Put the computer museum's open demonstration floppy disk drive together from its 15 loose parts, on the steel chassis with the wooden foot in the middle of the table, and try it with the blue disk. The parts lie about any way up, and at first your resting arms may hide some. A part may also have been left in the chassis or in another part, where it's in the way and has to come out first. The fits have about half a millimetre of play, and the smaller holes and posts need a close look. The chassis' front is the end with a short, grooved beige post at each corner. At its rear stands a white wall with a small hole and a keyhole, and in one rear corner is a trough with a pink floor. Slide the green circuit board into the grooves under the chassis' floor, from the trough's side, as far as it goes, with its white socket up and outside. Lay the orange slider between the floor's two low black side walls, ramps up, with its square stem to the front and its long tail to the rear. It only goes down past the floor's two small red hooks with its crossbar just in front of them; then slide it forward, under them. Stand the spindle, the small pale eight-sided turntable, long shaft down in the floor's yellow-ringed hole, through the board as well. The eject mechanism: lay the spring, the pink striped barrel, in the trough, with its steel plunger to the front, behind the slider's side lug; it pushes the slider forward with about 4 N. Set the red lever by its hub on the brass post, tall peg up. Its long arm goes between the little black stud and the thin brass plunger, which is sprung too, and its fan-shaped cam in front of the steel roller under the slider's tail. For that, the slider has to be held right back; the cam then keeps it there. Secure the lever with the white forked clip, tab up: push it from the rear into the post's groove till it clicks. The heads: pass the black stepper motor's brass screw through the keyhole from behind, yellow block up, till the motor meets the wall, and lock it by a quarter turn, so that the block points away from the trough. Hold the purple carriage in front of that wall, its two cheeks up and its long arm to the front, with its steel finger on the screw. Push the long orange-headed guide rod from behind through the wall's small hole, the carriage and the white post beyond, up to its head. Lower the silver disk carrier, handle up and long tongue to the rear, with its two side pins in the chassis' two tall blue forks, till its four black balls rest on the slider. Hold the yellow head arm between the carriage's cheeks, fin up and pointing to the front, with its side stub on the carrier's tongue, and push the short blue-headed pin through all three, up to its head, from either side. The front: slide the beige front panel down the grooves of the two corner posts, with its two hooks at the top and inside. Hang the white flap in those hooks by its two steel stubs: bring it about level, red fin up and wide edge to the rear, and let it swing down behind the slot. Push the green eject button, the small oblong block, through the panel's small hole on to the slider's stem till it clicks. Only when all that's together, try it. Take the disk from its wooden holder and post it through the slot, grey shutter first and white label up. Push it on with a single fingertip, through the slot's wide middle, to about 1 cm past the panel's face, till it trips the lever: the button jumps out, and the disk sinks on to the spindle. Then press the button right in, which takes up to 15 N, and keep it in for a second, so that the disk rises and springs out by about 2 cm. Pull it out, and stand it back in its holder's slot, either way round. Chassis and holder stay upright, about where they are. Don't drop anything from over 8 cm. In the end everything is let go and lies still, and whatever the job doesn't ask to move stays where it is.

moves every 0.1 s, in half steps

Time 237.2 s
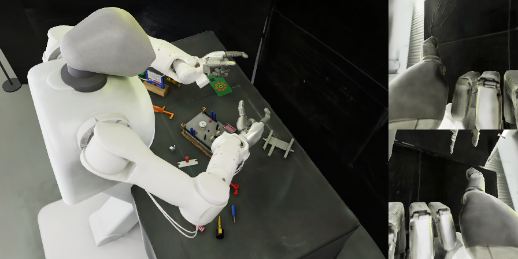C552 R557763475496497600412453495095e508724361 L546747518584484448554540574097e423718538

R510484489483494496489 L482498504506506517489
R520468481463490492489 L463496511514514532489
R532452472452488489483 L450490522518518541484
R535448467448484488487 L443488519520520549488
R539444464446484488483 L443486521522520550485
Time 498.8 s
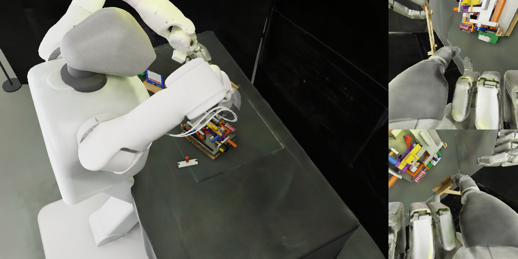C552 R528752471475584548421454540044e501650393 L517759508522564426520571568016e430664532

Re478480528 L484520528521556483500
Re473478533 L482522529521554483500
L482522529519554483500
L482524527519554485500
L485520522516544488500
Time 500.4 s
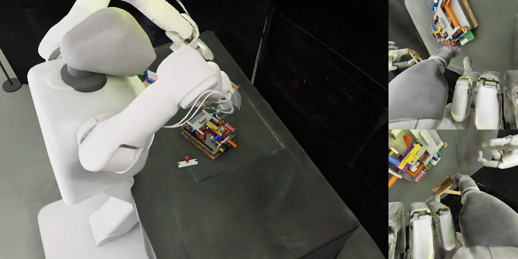C552 R528752471475584548421454540044e496647397 L511766517494578438569548554016e433666532

L512486481486464511500
L514480474483454514500
L516476472481446517500
L518476471481444517500
L517478469479446517500
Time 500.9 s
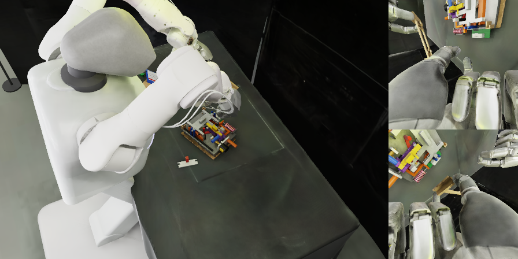C552 R528752471475584548421454540044e496647397 L516760510516567427530567568016e431663532

L517478469479446517500
L517476469481444517500
L517476469481444517500
L516478470479446517500
L516478470479446517500e514484480
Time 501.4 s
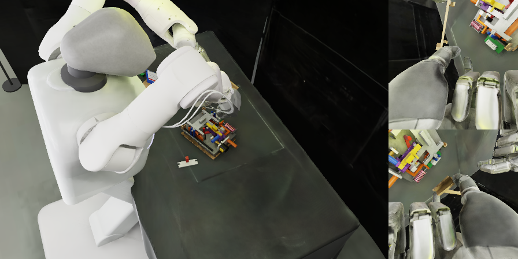C552 R528752471475584548421454540044e496647397 L521754502545558432482580557016e431662531

L517478469479446517500e519482477
L519476469481446515500
L516478470481446517500
L513484474485458514500
L512486479488466509500e517486477
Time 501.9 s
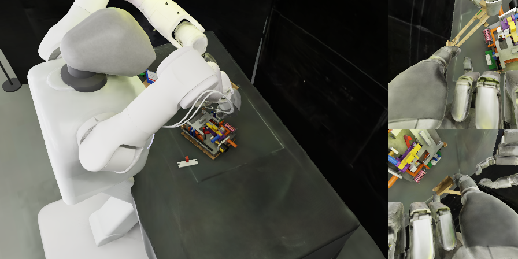C552 R528752471475584548421454540044e496647397 L525749495565556448452583529016e435661528

L506492488493482506500e512482479
L501498498
hold
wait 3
L509506494
L518512488
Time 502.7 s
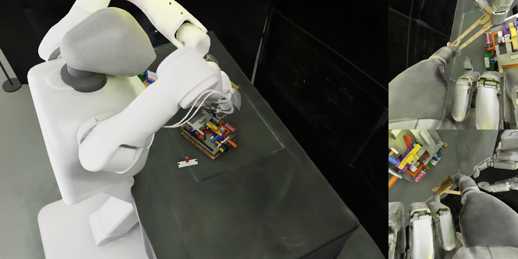C552 R528752471475584548421454540044e496647397 L526748493567556452448582522016e437660525

L519516485498500500500
L519516485e528494469
L519516485496502501500e529490465
L521514485
L510508489498500500492
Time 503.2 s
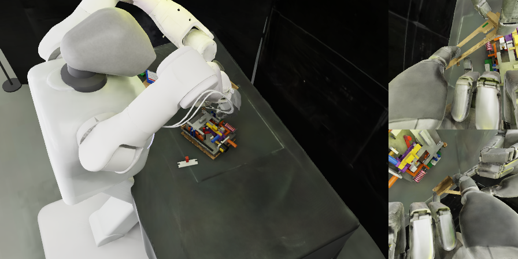C552 R528752471475584548421454540044e496647397 L532753489567555450448583521015e444660519

L501500496500500500492
L500500500500500500495
Le505488485
L502500500500500500495e506486480
hold
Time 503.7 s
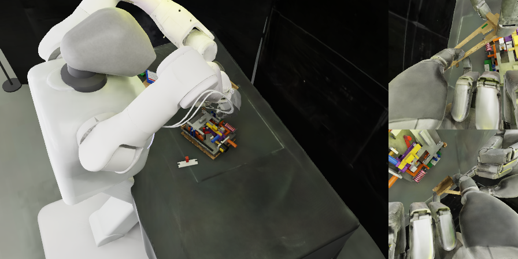C552 R528752471475584548421454540044e496647397 L532753489567555450447582521002e445659517

hold
hold
hold
hold
hold
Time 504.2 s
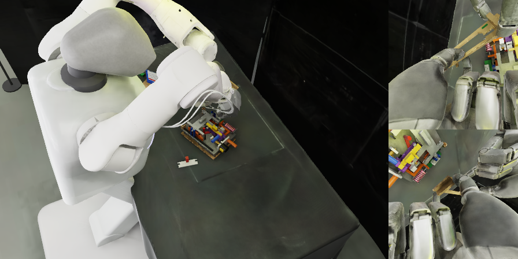C552 R528752471475584548421454540044e496647397 L532753489567555450448583521002e445659517

hold
hold
R500500500500500500516
R500500500500500500516
R500500500500500500513
R500500500
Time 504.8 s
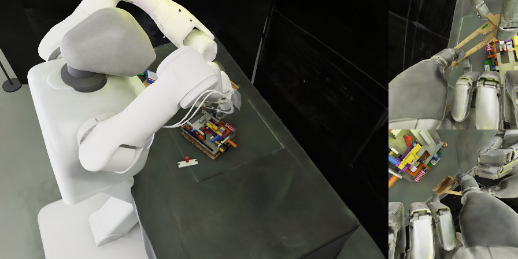C552 R528752471476584548421454540054e496646397 L532753489567555450448583521002e445659517

hold
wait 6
R506478488
R513456474
R520466471517492504473 L494500501505518495500
R520486471535484510473 L491502504510536489500
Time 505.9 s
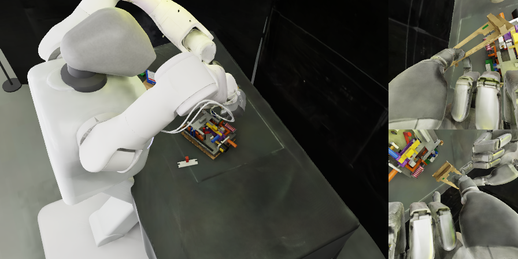C552 R531746466471579554420449532034e497646387 L531753489563555445453583528002e445658517

R510510463547480508491 L486504503513546487500
R501526459556478501500 L482506502515552484500
R484540448549478482500 L480508501515554486500
R473552438541482464500 L477510499517554486500
R461560437522484452500 L477510497519554485500
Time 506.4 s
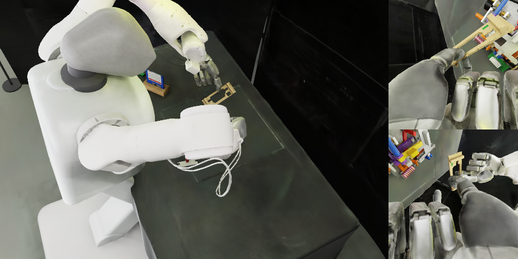C552 R528755452469557576409460492028e507661367 L526755489538558428487581557002e443656516

R451568440506488445500 L477508497522554487500e505484478
R438570453495490450500 L477508497521554485500e505484478
R431572459488492456500e501638372 L476510495521554483500
R456542479493494477500e488624351 L487506497512528491500
R449550473494500473500e473648348 L489504496512528491500
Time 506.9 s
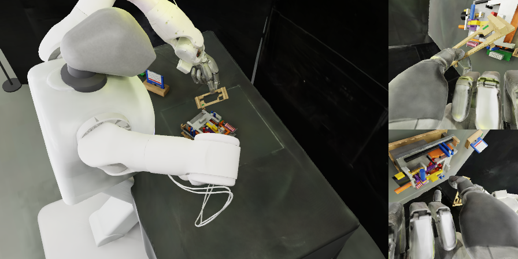C552 R513770444479568571402488483028e511678358 L521757488514567427524569568002e444653512

R426568466490502465500e466662372 L483506498521546483500
R411582461488506468500e457670393 L481506496522552480500
R400588458489510472500e434676394 L482506494522552480500e499500502
R425592462493512477500e410678394 L484506493522550479500e497502505
R464598459491514479500e417642425 L486506493519550477500
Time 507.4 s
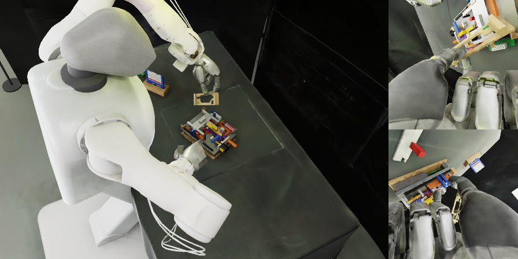C552 R497784443485571568402499480028e504706342 L516759487496581441567546558002e444652510

R490576457490514484500e437588451 L486506493521550477500
R495542470492508494500e460540470 L488504491521550477500
R498512490 L488504491521550477500e498500500
L486506491523550474500e497500507
L486506491521548475500
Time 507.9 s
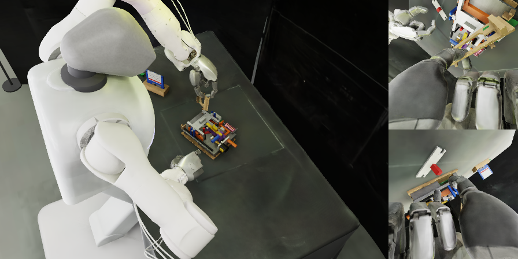C552 R496792438492575566401503485028e497716335 L512760485493593463596517525002e445651508

Re483510488 L484506491521550477500
Re480512484 L482508492523550476500
R497502497 L482512492523550476500e501500498
L478516493524550478500e503504503
L476516495522548479500
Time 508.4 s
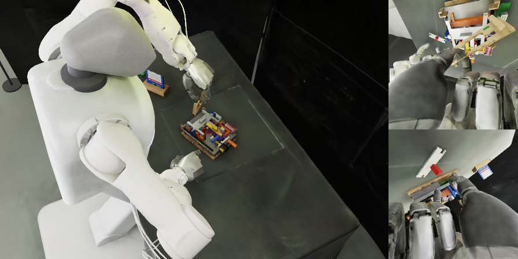C552 R496792438492575566401503485028e495717334 L507764483503599486597494477002e447650504

L474520496524550480500
Re480512486 L473524498526550482500
Re478512485 L471534501527548483500e518510479
R497502497 L469542501525546484500e520518487
L482550500512526491500
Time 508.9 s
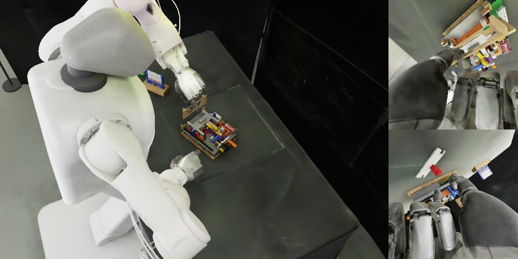C552 R496792438492575566401503485028e492718332 L500773483517598505577489437002e452653497

L493556497504508499500
L498532499e509526522
Re488508493 L498508499e496506526
Re490506494
hold
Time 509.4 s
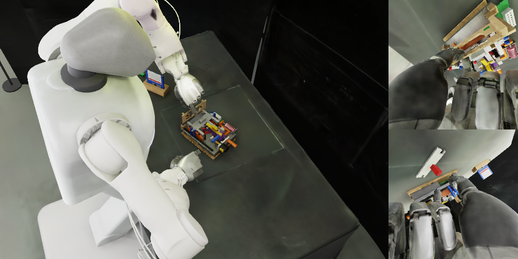C552 R496792438492575566401503485028e491719331 L499778483518598505575490435002e455657498

hold
hold
hold
hold
hold
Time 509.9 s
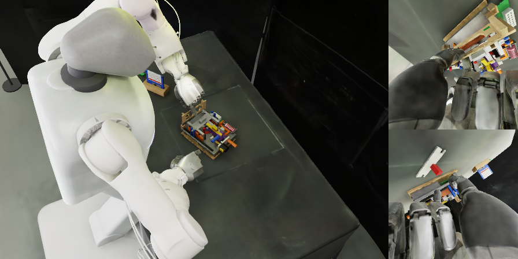C552 R496791438492575566401503485028e491719331 L499778483518598505575490435002e455657498

L500506502500490500500
L499510504502482500500
L499506502500488500500e491502525
Le491502525
hold
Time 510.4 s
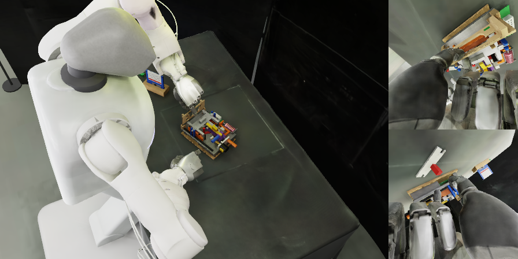C552 R496791438492575566401503485028e491719331 L499780484517598507580490441002e454658501

hold
hold
L500502500
L500506500502500501500
L500504500e489506533
L500504500e482510547
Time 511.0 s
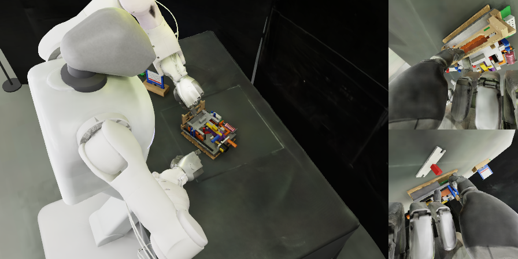C552 R496791438492575566401503485028e491719331 L499780484516598508580491441002e453659505

L500506502
L500508500
L500508500e488514536
L500508500e485516542
L500506502
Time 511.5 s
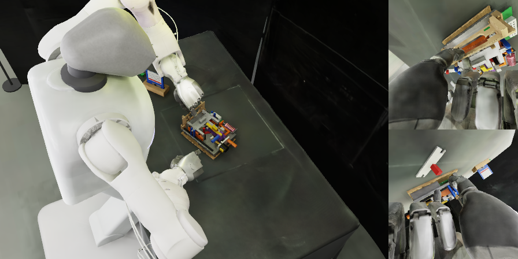C552 R496791438492575566401503485028e491719331 L499782484516598508580491441002e451662512

L500506500
L500508500
L500506500e494512518
L500506500e491512523
L500506502
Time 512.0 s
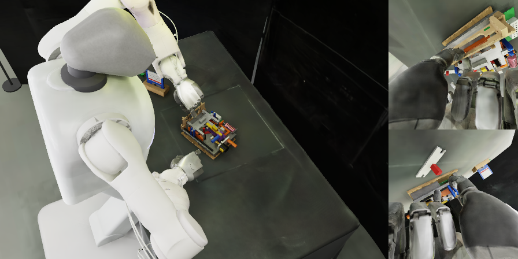C552 R496791438492575566401503485028e491719331 L499784484516598508580491441002e450664515

L500506502
L500508500
L500508500
L500506500
L500506500
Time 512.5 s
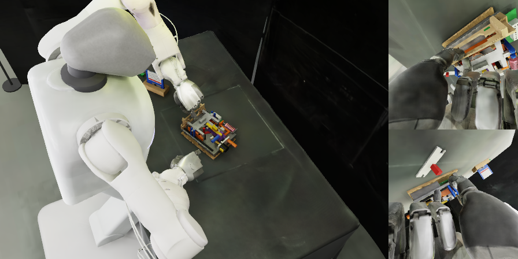C552 R496791438492575566401503485028e491719331 L499786484516598508581491441002e451666515

L500508502e497512513
L500506502e495510514
hold
hold
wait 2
L500500500500500500520
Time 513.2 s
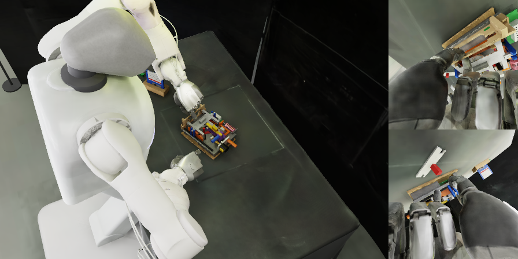C552 R496791438492575566401503485028e491719331 L499787484516598508580491441004e451667517

L500500500500500500520
L500500500500500500511
hold
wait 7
R501522512500500500495 L498476499
R500542525500502500495 L494454499500498500500
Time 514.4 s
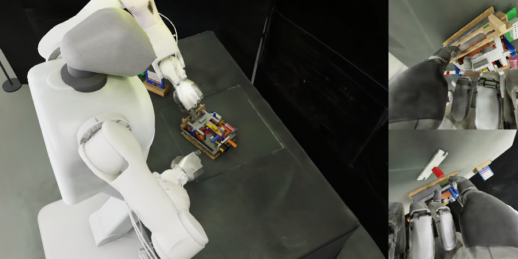C552 R496794439492575566401503485027e491721333 L498785483516598508580491441017e450665517

R498536525 L489448523494486499514
R498528519 L482448545489474498514
R499522513e482530504 L462452566484462502507
R498518511e477528499 L447456580479454507500
R497512503500500500491 L436472585480456511500
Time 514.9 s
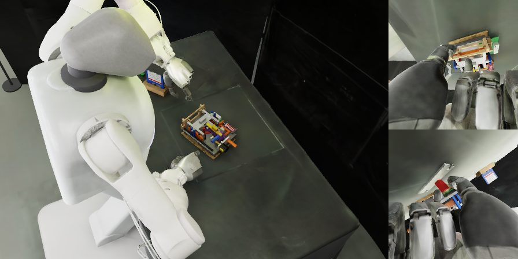C552 R496801444493575566401503486022e489729337 L488771499511599499595489471030e430655527

R499502502500500500491 L429486584482458512500
R500500500500500500492 L432494586484456512500
R502502500500500500495e482510492 L435498591486456509500
R502500500500500500489e479512488 L440500594489452505500
R498502499500500500491 L447502597492448502500
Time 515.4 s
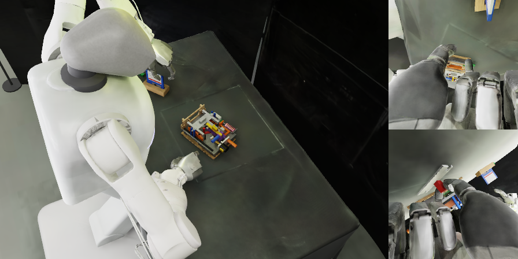C552 R496801444493574566401503485009e487731336 L471770522505599490599496511030e409654535

R500500500500500500494 L447504597493446497500
R502500500500500500494 L447506597497446495500e475494498
R502480500500500500494 L442510594499444494500e495492495
R502458500e482488477 L435514591499442496500
R502454500e484486477 L431522584499438496500
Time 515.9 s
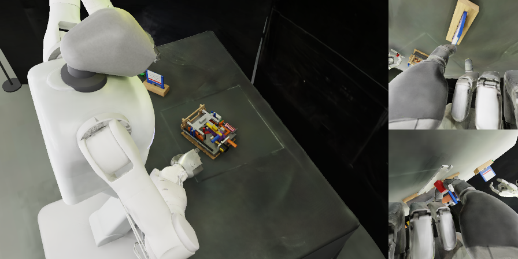C552 R496796444493574566401503485009e486729333 L453773550515599492576494565030e399655536

R500458498 L425526577499438494500e486516511
R502474500 L441554555497454497500e502542524
R502494500 L457582537498468500500
L475578516498482500500
L492566502
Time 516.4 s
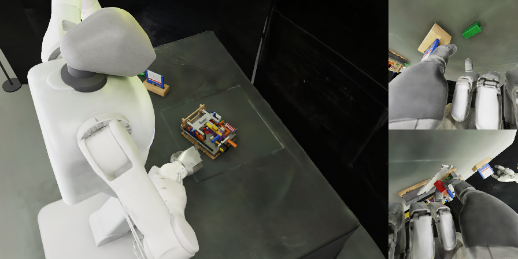C552 R496791444493574566401503485009e486727331 L442788561519598497551493586030e397667543

Re486508495 L498536499
Re486508495 L498510499e484512504
Le484504502
hold
hold
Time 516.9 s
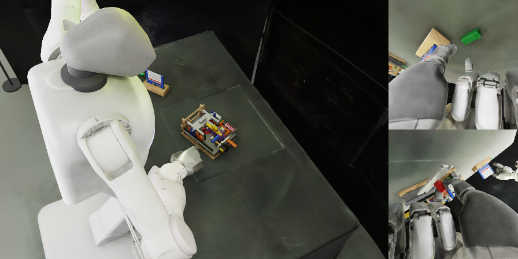C552 R496791444493574566401503485009e484727331 L442793561519598496551494586030e394672544

hold
hold
hold
hold
L502522500500502500496
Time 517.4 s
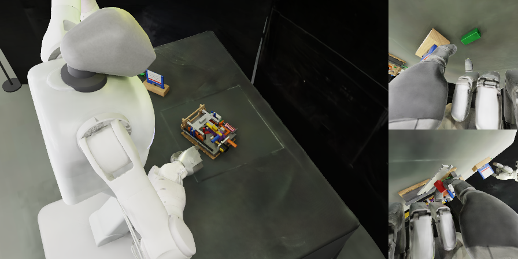C552 R496791444493574566401503485009e484728331 L442793561519598497551493586030e394673545

L506544499
L503542495
L501532498500502500500e462542505
L502526500e455538502
L500522500
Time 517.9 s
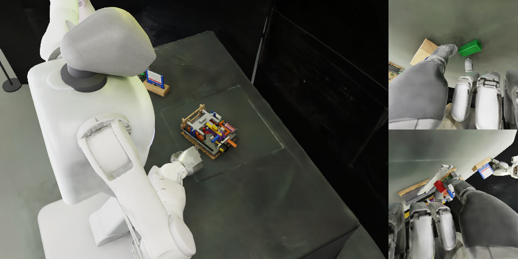C552 R496791444493574566401503485009e484728331 L443802561519598497552493585029e388684546

L498512499500498500492
L498504499500498500492
L502502500500500500493e472512496
L500504500500500500495e469514497
L500502500500500500484
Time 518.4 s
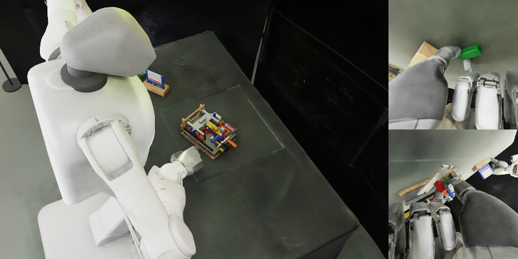C552 R496791444493574566401503485009e484728331 L443804561519598497552493585015e384687546

L500500500500500500486
L500500500500500500489
L500500500500500500489e489504498
L500478500500500500489e491482496
L500458500
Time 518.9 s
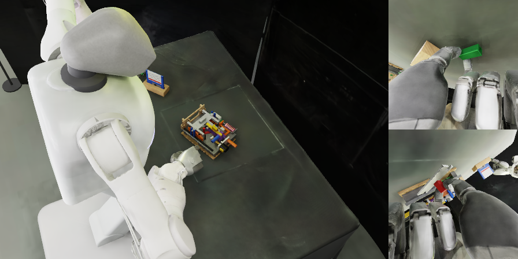C552 R496791444493574566401503485009e484728331 L442801561518598496552493585014e384684546

L505450503
L504452501
L504474501
L504494501
hold
